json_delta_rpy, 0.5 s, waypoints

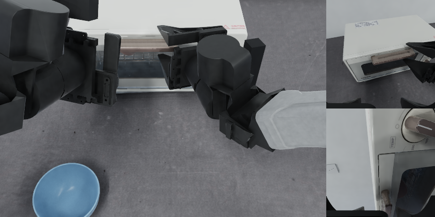R 419 0 198, 96 22 -17, -18 1 -98, 60. L 317 117 215, 83 -25 -50, -29 -96 0, 74. Camera -26 17 594, 59 -3 -81, -4 -100 0

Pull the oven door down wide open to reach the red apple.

{"right": {"position": {"x": -0.9, "y": -1.6, "z": -8.9}, "rotation": {"roll": -1.1, "pitch": 1.1, "yaw": 0.0}}, "left": {"position": {"x": 0.1, "y": 0.1, "z": -0.1}, "rotation": {"roll": 0.0, "pitch": 0.0, "yaw": -0.1}}}
